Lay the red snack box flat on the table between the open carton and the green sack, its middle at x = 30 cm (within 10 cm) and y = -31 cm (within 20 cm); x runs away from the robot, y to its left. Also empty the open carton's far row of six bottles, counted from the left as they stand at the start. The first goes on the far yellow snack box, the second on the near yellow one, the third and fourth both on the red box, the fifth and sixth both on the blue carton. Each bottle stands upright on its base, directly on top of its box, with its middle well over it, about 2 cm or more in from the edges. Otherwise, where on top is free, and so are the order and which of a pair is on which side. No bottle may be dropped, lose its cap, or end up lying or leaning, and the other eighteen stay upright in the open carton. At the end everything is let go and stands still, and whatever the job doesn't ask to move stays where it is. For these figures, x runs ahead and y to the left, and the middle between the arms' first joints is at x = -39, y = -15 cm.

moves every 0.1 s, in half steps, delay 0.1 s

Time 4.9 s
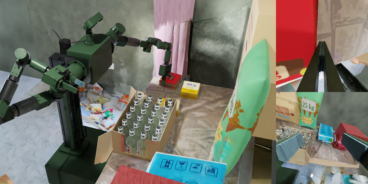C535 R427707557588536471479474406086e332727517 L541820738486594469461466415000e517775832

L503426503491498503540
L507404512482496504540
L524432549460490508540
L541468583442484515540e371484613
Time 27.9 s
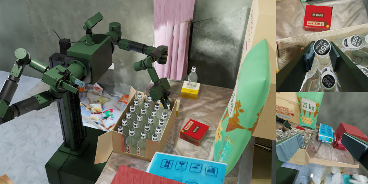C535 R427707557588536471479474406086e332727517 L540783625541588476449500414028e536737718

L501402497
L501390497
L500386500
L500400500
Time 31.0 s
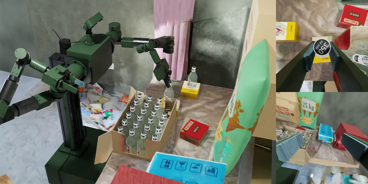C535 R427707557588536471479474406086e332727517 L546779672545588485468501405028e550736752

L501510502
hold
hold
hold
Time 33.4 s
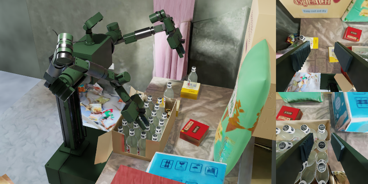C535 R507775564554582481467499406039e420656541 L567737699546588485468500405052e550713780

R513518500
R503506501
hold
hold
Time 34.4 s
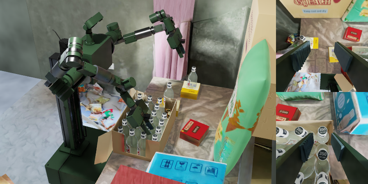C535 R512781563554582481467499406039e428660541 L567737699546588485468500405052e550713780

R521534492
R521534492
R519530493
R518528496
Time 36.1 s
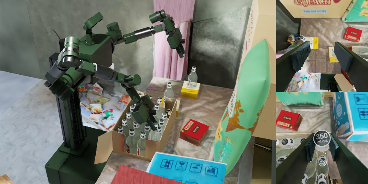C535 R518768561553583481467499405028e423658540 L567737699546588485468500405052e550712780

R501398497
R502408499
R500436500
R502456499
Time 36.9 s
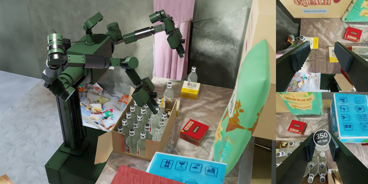C535 R518744560553583481467500406028e411655538 L567737699546588485468500405052e550712780

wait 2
R510500481
R519500465500502500490
R532500437500506500490
R544500416500508500490
R552502398500510500490
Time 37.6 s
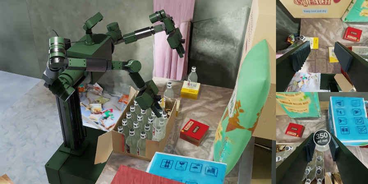C535 R525744548553583479464499407028e413659535 L567737699546588485468500405052e550712780

R556504390500510500490
R557504388500510500490
R556504390502508499490
R555506393502508499490
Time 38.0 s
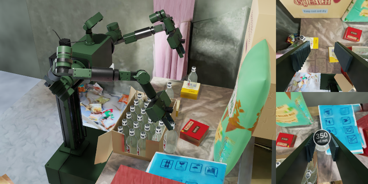C535 R538743523552582476458500409028e420667529 L567737699546588485468500405052e550712780

R555506393501510502490
R544510416501508502490
R534516436
R519522470
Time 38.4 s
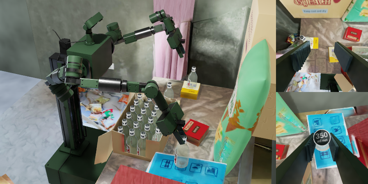C535 R547744505550582473453499412028e427674526 L567737699546588485468500405052e550712780

R504526494
R500522500
R500520500
R500512500
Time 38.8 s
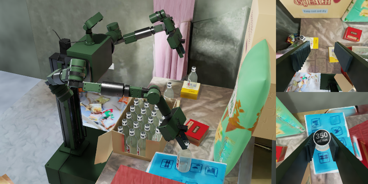C535 R549749503550582473454500411027e430677525 L567737699546588485468500405052e550712780

hold
hold
hold
R500500500500502500526
R500500500500502500526
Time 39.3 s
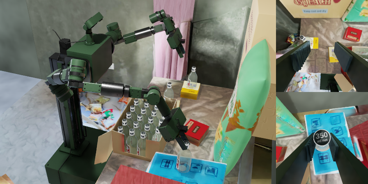C535 R549749503550582473453500412034e430677525 L567737699546588485468500405052e550712780

R500500500500500500518
hold
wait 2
R489484506
R479466512
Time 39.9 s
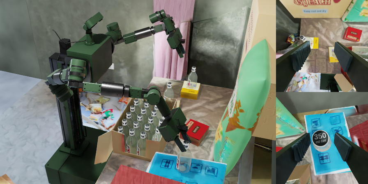C535 R548749503550582473453500412053e429676525 L567737699546588485468500405052e550712780

R462446529
R447434543
R448476572499494498500
R451526601499490498500
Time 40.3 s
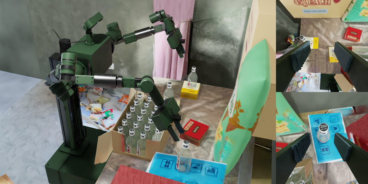C535 R539739514552582474454500411053e420669527 L567737699546588485468500405052e550712780

R454544606500490500500
R454548608498490501500
R452550609498490501500
R456548607500490500500
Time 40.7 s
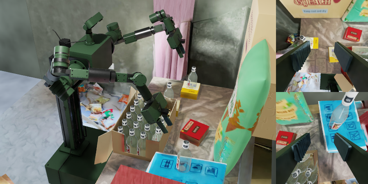C535 R529749535552582477459500409053e415664530 L567737699546588485468500405052e550712780

R455550610500488500500
R452550609498488501500
R456554607499490503500
R464556605498490501500
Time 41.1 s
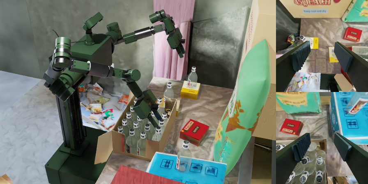C535 R518761561554582481466501406053e419657540 L567737699546588485468500405052e550712780

R476566592500492500500
R489570576
R498556552
R501542532
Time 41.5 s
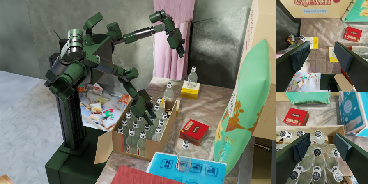C535 R515774578555582483470501405053e430654551 L567737699546588485468500405052e550712780

R501522515
R499506503
hold
hold
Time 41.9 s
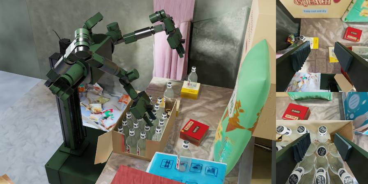C535 R515778579554582483470500405053e436656554 L567737699546588485468500405052e550712780

R513516495
R524532491
R526544490
R529548492
R527544492
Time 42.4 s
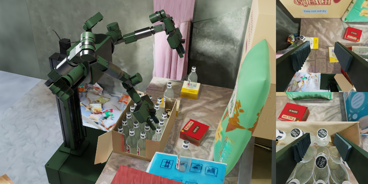C535 R521785577555582483470500405053e442660553 L567737699546588485468500405052e550712780

R523538492
R511522496500500500460
R502506499500500500460
R500500500500500500464
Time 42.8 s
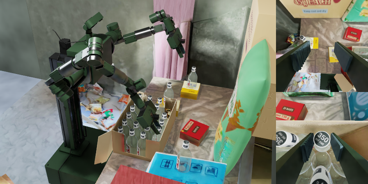C535 R524790576554582483470500405032e447664553 L567737699546588485468500405052e550712780

R500500500500500500473
R500500500500500500474
R500500500500500500474
R500484500
R500468500
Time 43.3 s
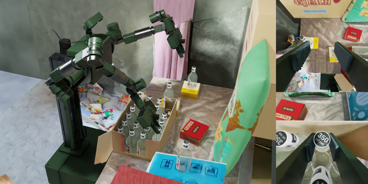C535 R524790576554582483470500405028e446663553 L567737699546588485468500405052e550712780

R500452500
R502440499
R502416499
R500398500
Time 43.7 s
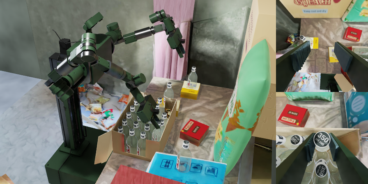C535 R524777576554583483471499404028e437658552 L567737699546588485468500405052e550712780

R502388499
R502384499
R503392501
R500412500
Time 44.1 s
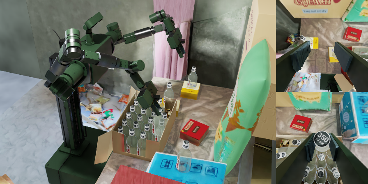C535 R524754576554583483471500404028e425653549 L567737699546588485468500405052e550712780

R500436500
R500456500
R500478500
R503494501
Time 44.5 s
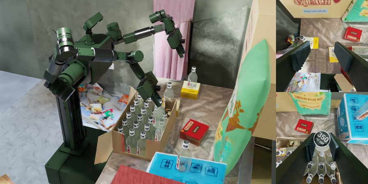C535 R524744576554583483470500405028e419652548 L567737699546588485468500405052e550712780

hold
hold
R501500478
R502500459500502500490
R506498428500508500490
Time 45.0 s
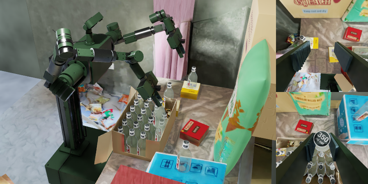C535 R524744572554583483470500405028e418653545 L567737699546588485468500405052e550712780

R509498401500510500490
R510498381500510500490
R507500374500510500490
R507500372500512500490
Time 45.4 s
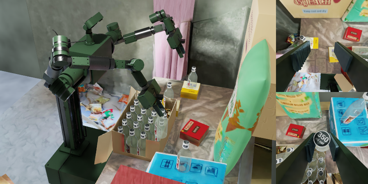C535 R526743548552582479463499407028e414659536 L567737699546588485468500405052e550712780

R507502372500512500490
R510502375500510500490
R508500376500510500490
R505504398502510499490
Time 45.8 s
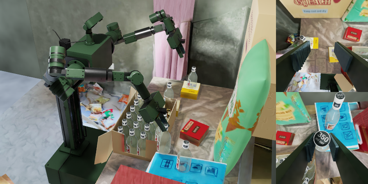C535 R527743524551582475457499410028e411665528 L567737699546588485468500405052e550712780

R505508420502508499490
R502516459
R501526491
R500524500
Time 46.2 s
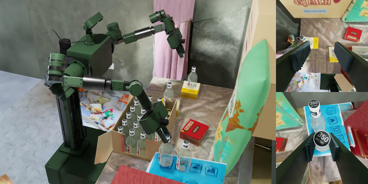C535 R528746510550582473453499412028e411669523 L567737699546588485468500405052e550712780

R500520500
R502510499
hold
hold
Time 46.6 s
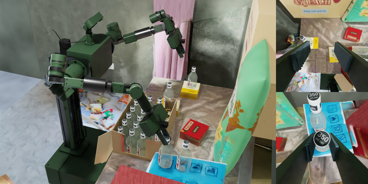C535 R528749510550582473453499412028e411670523 L567737699546588485468500405052e550712780

hold
hold
R500500500500500500526
R500500500500500500526
R500500500500500500518
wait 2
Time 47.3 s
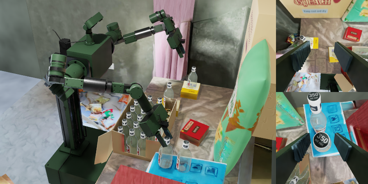C535 R528749510550582473453500412053e410670523 L567737699546588485468500405052e550712780

hold
R489482506
R479464512
R465446532500498500495
R453436551500498500495
R467480584499494498500
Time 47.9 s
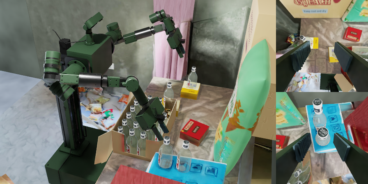C535 R523741515550582473454499411050e406667524 L567737699546588485468500405052e550712780

R485530612499488498500
R493548620500486500500
R493550620498486501500
R493550620498486501500
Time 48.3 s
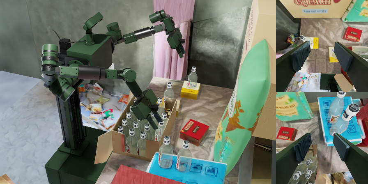C535 R518748542553582478461500408049e407660531 L567737699546588485468500405052e550712780

R491552622498486501500
R491554620500486500500
R493552622500484500500
R496556618498486501500
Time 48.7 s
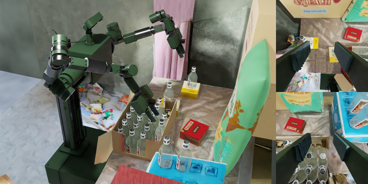C535 R517758568555582484470501404049e418655543 L567737699546588485468500405052e550712780

R500562617498488501500
R507568600499490503500
R515572582499494503500
R514558557
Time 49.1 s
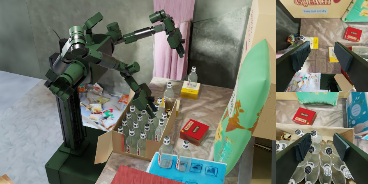C535 R519772589555582486476500403049e433653557 L567737699546588485468500405052e550712780

R513540536
R505520515
R501506504
hold
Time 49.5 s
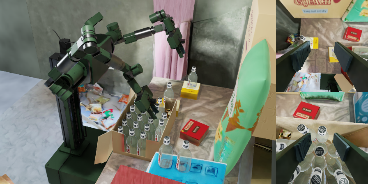C535 R520777594555582487477499403049e443655564 L567737699546588485468500405052e550712780

hold
R512516498
R523532494
R528544494
R530548494
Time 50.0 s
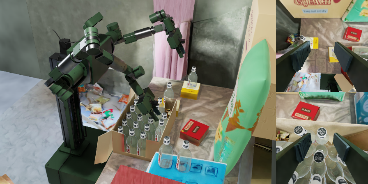C535 R524781593555582486477499403049e446658564 L567737699546588485468500405052e550712780

R528544494
R524538496
R512522498500500500460
R502506499500500500460
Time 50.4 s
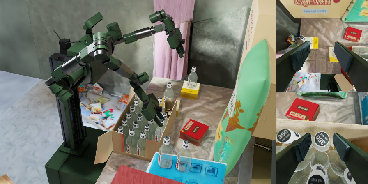C535 R529790592555582486477499403041e453664564 L567737699546588485468500405052e550712780

R500500500500500500468
R500500500500500500473
R500500500500500500473
R500500500500500500473
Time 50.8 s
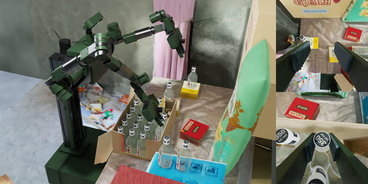C535 R530790592555582486477499403028e454664564 L567737699546588485468500405052e550712780

R500486500
R500470500
R500452500
R500440500
R502418499
